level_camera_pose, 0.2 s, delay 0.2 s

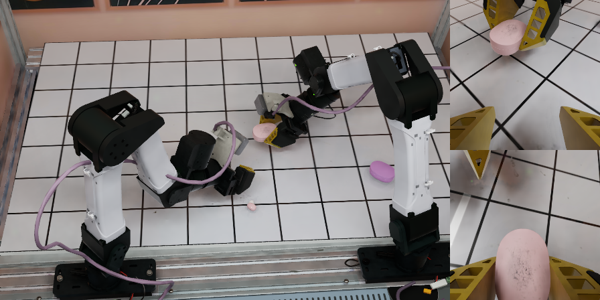R 100 1064 1022, -72 69 -5, -23 -17 96, 41. L 32 1067 926, 64 45 62, 70 0 -71, 54. Camera 1124, 0 74 67, 100 0 0
R525766506428569495477483596041 L508767482564545562570500429054

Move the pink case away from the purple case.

R521771501438571467447493584031 L507767483562543566573500432054
